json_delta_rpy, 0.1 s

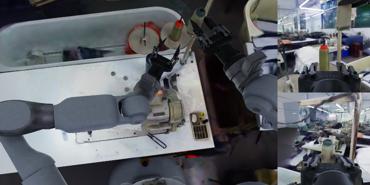R 556 -192 564, 92 36 -17, 36 -93 0, 35. L 567 -138 406, 81 -56 -15, -57 -82 -2, 54. Camera 179 35 1170, 27 -3 -96, -12 -99 0

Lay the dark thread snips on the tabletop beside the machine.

{"right": {"position": {"x": 3.8, "y": 12.1, "z": -0.1}, "rotation": {"roll": 0.1, "pitch": 0.1, "yaw": 0.7}, "grip": 0.00}, "left": {"position": {"x": -11.6, "y": 0.9, "z": -2.1}, "rotation": {"roll": 0.4, "pitch": -0.8, "yaw": -2.1}}}
